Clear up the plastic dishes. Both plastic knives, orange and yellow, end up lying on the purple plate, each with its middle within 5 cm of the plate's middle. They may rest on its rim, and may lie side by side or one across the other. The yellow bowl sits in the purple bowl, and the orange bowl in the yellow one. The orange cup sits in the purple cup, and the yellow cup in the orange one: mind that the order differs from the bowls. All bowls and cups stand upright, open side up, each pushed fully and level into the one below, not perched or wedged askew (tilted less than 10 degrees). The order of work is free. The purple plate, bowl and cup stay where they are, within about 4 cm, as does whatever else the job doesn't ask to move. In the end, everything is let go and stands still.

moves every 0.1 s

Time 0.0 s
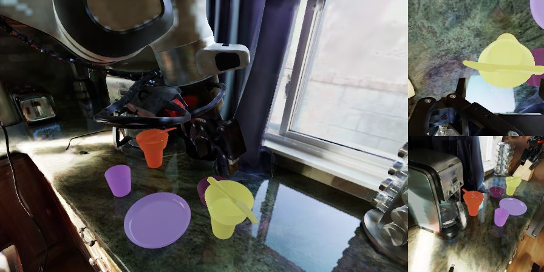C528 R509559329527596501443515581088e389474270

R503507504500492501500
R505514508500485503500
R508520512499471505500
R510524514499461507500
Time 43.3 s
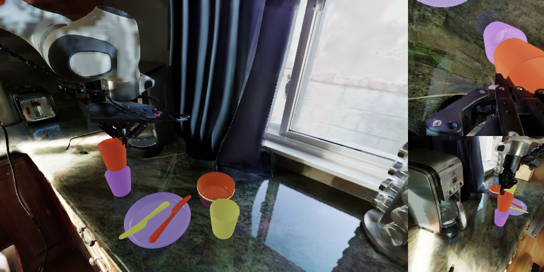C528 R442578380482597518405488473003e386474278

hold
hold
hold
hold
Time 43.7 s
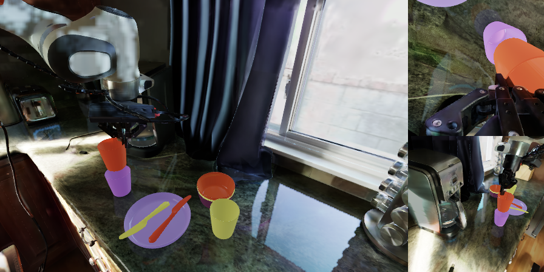C528 R442578380482597517405488473003e386474278

hold
hold
R500509501
R499517501
R499533501499500499496
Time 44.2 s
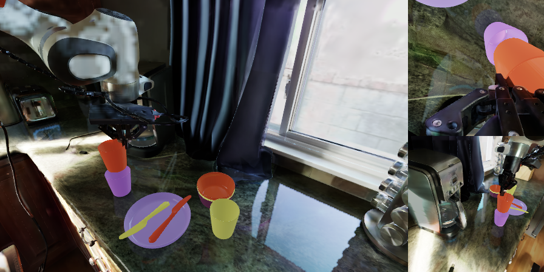C528 R442580380483597518404488473003e386474278

R498545501
R498547501
R498543501
R499533502
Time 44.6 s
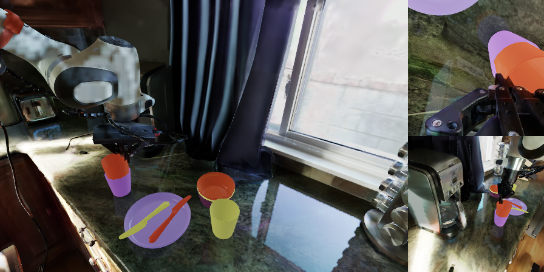C528 R441593379484597517404489473003e390474282

R499525503
R499517504
R498512504
R497508504
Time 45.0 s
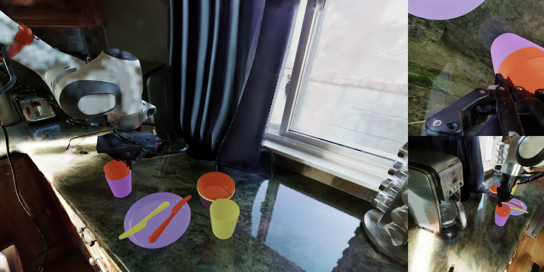C528 R442598379484597517404489474003e392475284

R497505504
R497503503
R497502503
R497502503
R497502503
R497502503
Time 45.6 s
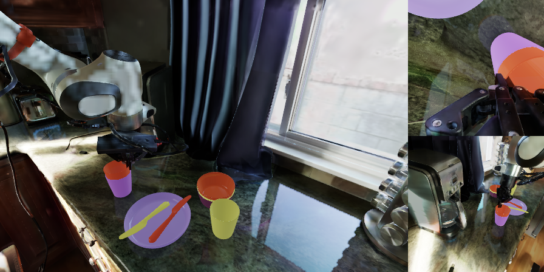C528 R441598380484597517404489473003e393475285

R498502502
hold
hold
hold
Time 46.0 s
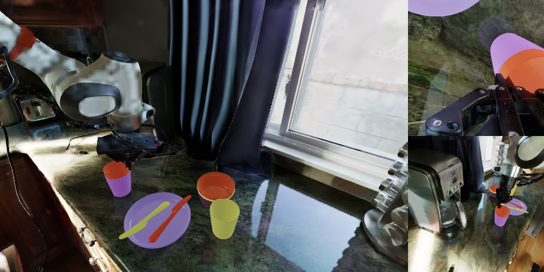C528 R441599380483597517404488473003e393475285

hold
hold
hold
hold
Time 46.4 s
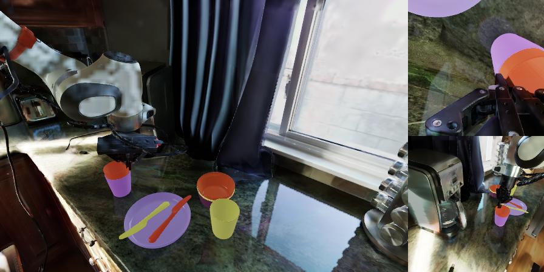C528 R441599380483597517404488473003e393475285

R500499501499500500540
R501499501499500500540
R501490500499500500540
R501481500499500500540
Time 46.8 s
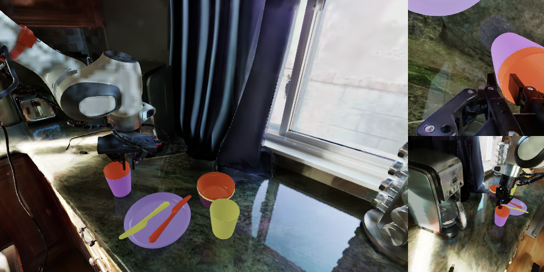C528 R441598381484597517404489473028e393475285

R515471490499500499540
R529463478498500498540
R549471462496500495540
R564482451494500492538
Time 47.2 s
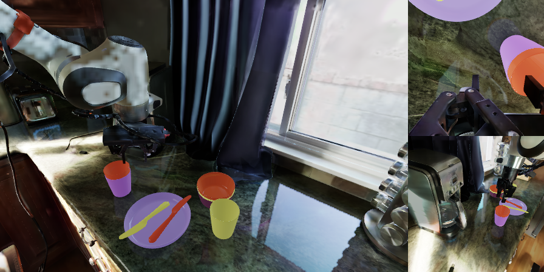C528 R451591377487598517404492473063e392474282

R572495445493499490529
R574503444492499490520
R574506446492499490512
R575507449493499490500
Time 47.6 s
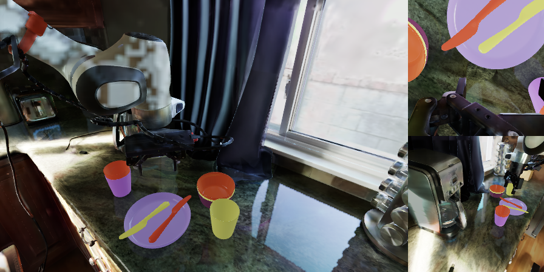C528 R472590360497599512403500474088e394474281

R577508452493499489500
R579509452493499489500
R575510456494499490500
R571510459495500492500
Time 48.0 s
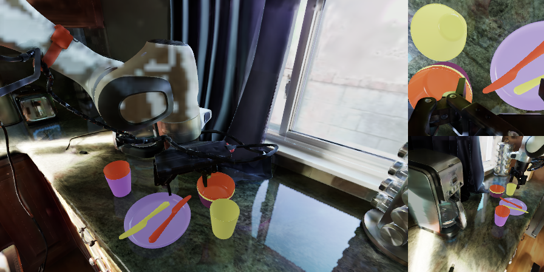C528 R494593345507600507404509474088e400475282

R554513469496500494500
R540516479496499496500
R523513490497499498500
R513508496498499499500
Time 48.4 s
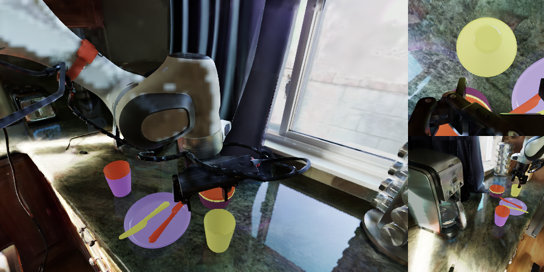C528 R505597339510599505404511474088e406476284

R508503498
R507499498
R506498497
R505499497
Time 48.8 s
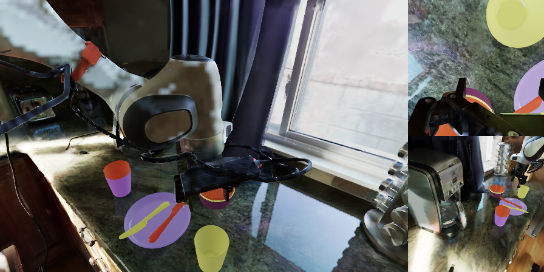C528 R505597339510599505404511474088e407477285

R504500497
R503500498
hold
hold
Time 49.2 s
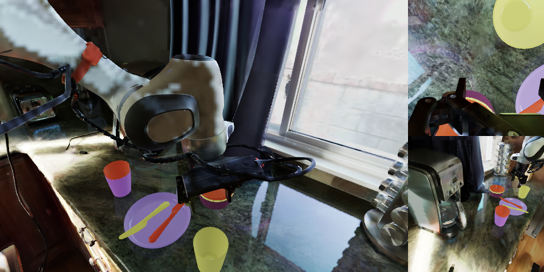C528 R507597338511599504404512474088e407477285

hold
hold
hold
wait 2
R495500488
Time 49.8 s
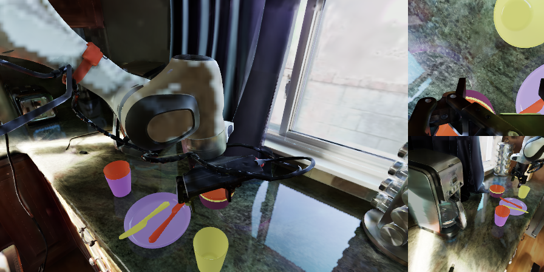C528 R507597338511599504404512473088e407477285

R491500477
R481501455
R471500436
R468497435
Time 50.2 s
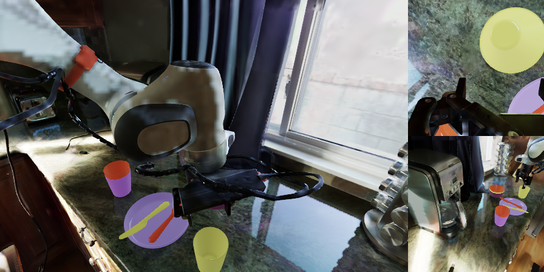C528 R505599327509600502404510474088e405476282

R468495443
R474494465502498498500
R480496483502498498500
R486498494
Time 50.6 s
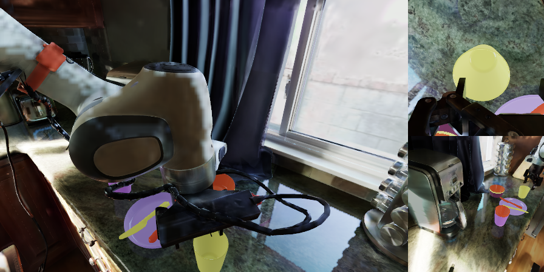C528 R499597316510599503404510474088e397474277

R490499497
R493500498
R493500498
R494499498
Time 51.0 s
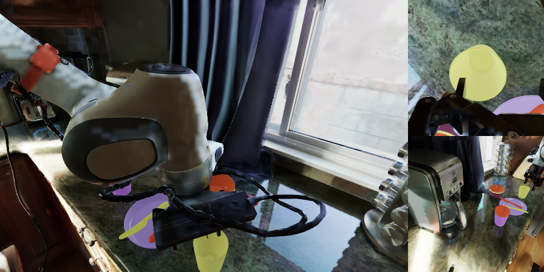C528 R498598316510599503404511473088e396474276

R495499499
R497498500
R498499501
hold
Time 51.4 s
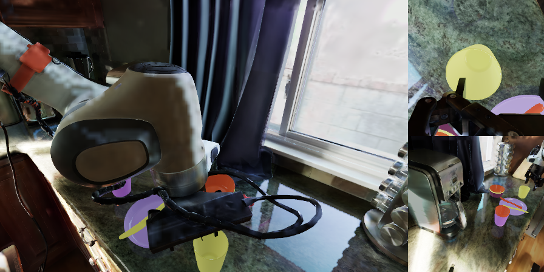C528 R497597315511599504404512473088e394474275

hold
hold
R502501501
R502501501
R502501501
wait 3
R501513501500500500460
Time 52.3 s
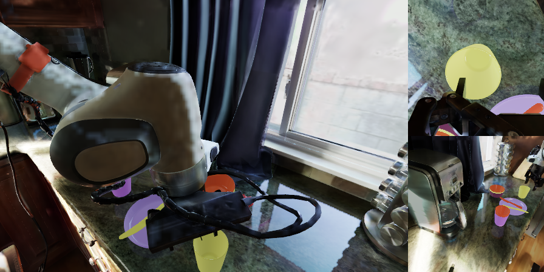C528 R497597315511599504404512473086e394474275

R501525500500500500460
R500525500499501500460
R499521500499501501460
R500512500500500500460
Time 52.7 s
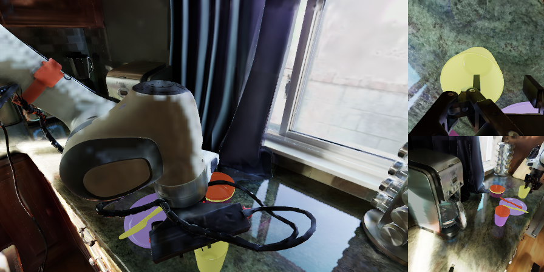C528 R497603315511599503404512473052e398475277

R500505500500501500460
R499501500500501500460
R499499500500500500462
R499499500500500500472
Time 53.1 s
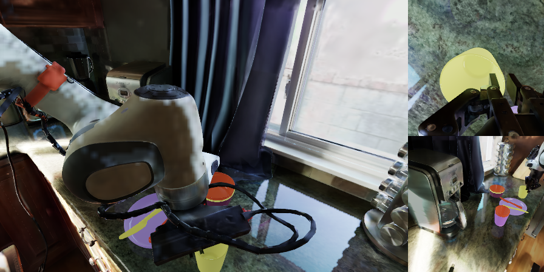C528 R498604315511599503404512473014e399475277

R499499500500500500481
R498489501500500500490
R498480501
R483467513
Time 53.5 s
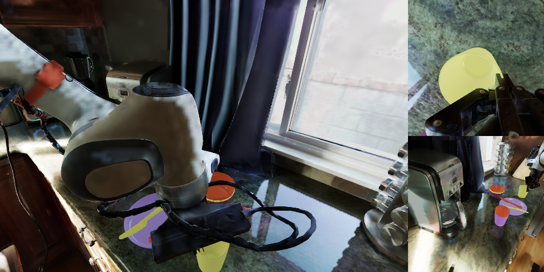C528 R498603316512599504405512473003e397475277

R468457523
R448455537
R435456546
R425461549
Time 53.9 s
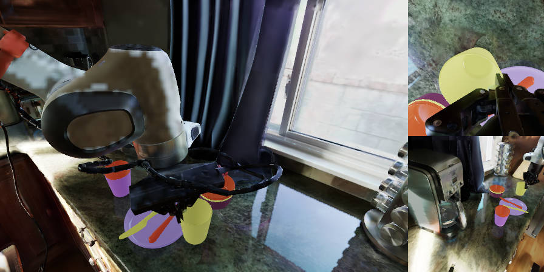C528 R486591329511599504405512471003e386474272

R422466547
R422468546
R423469544500503500497
R425469544499503500497
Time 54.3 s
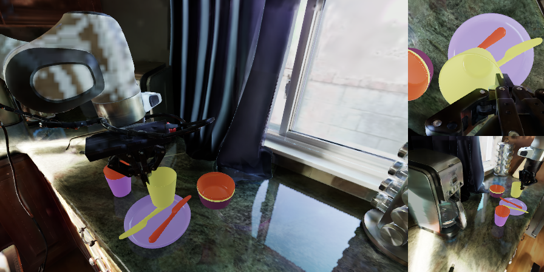C528 R464582346512599505405512471003e374476266

R426470544499503500497
R427473546499503501497
R428476548499503501497
R432484547499503501497
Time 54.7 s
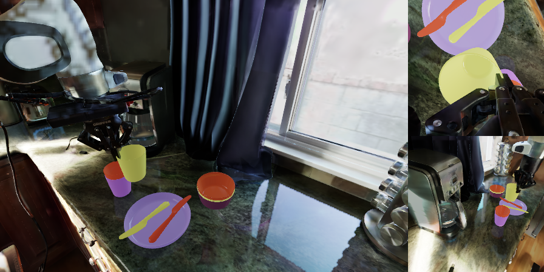C528 R442575362512599506405514471003e369478262

R435491546498503501497
R449497537498503502497
R461500529497503502497
R479501517497503503497
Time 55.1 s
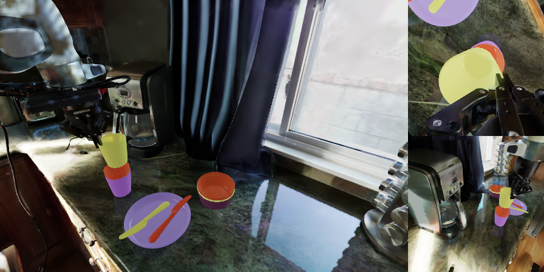C528 R427574373514599506405515471003e369478263

R490501509497503503497
R496500504497503503497
R497499502498503502497
R497498500498503502497
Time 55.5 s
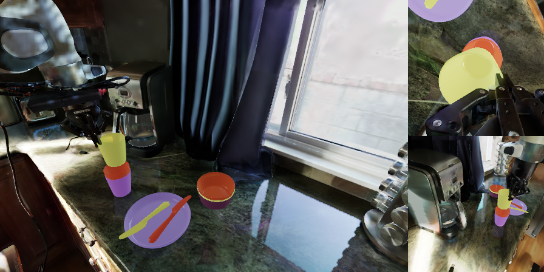C528 R425574374512599505405513472003e370477265

R497497500498503502497
R498498500
hold
hold
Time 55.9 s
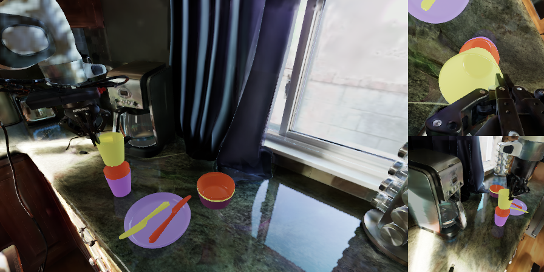C528 R425574374511599504404512473003e370477266

hold
hold
hold
hold
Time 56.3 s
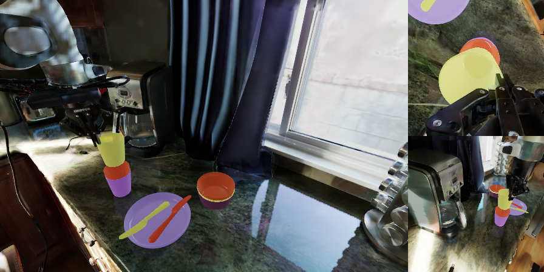C528 R425574374511599503404511474003e371477267

hold
R500508500
R500516500
R500532501499499499497
R501546501
R502550501
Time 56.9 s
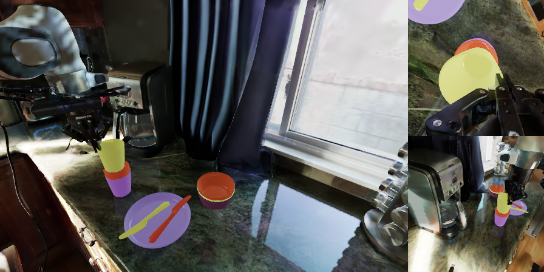C528 R424581375510600502404510473003e372476269

R504547500
R505537499
R506528499500499497497
R506520499501499497497
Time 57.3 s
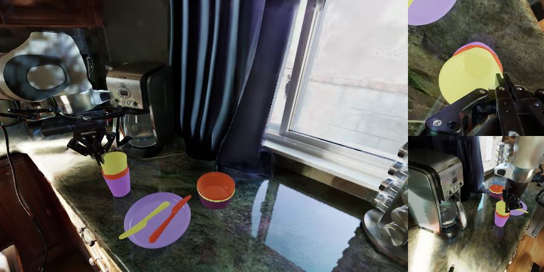C528 R424592375508600501404508474003e376475274

R505515499501499496497
R505510499501499496497
R505507498501499496497
R505505498501499496497
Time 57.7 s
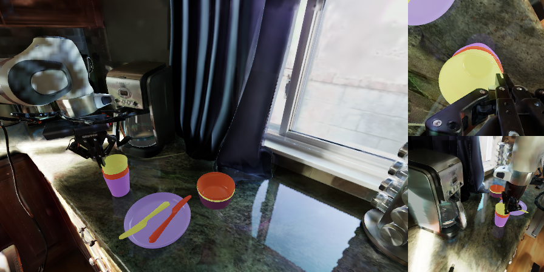C528 R424594375508600501404508474003e377475276

R505505498501499496497
R505505498501499496497
R505504498501499496497
R504504498501499497497
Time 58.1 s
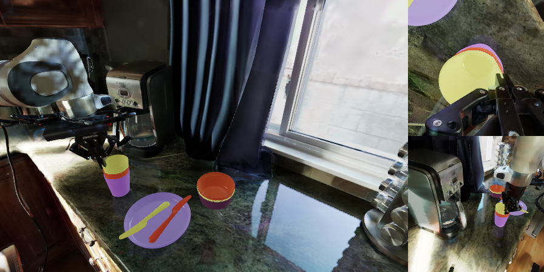C528 R424594375510599501404510474003e377475276

R502503498
R501501499
hold
hold
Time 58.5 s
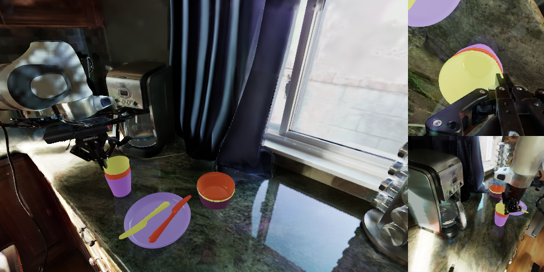C528 R425595375512599502404512473003e377475276

hold
hold
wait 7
R499500499500500501540
R500500499500500501540
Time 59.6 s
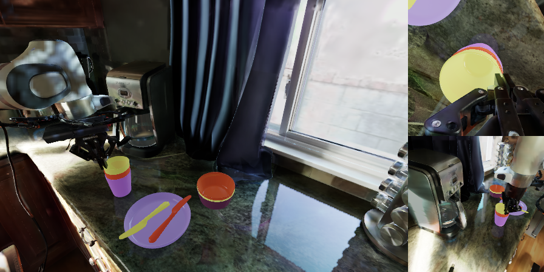C528 R425595375512599502404512473010e377475275

R500490499500500501540
R500481499500500501540
R499461499500500501540
R498445500499499501540
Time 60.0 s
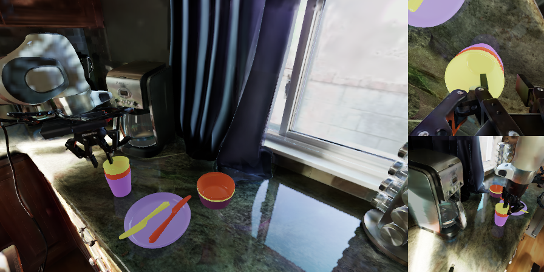C528 R426589374513599502404513474045e375476272

R497443501499499501540
R497449501500498502538
R496468501500498503529
R496484500499498504520
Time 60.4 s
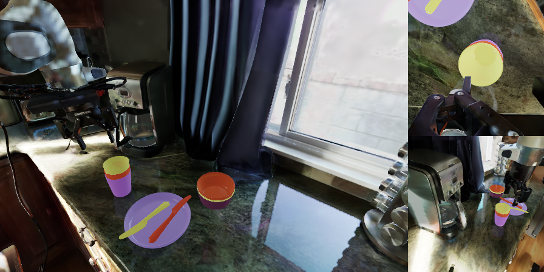C528 R426575374515599503404515475081e371477266

R496495501499498504512
R496499502499498504500
R496499502499498504500
R496499502499498504500
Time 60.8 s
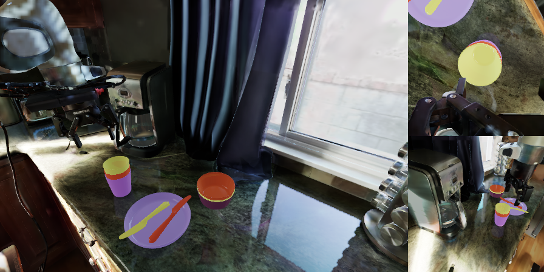C528 R425575374514599503404514474088e371477266

R497499503499498504500
R499499503
R500500503
R501501502
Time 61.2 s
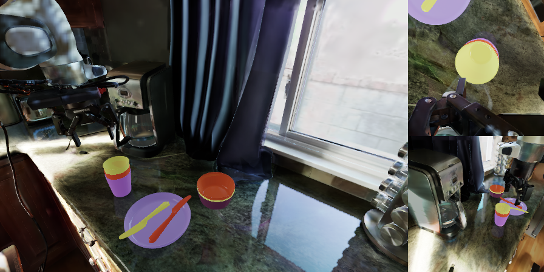C528 R425574374511599502404512473088e371477266

R501501502
R500501501
hold
hold
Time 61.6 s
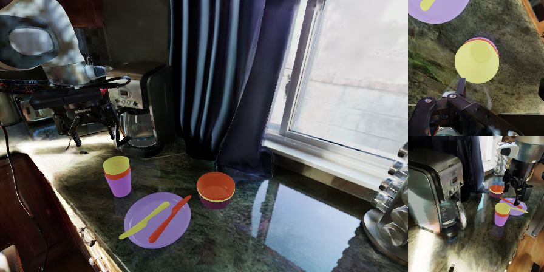C528 R425575375511599502404511473088e372476267

hold
hold
hold
hold
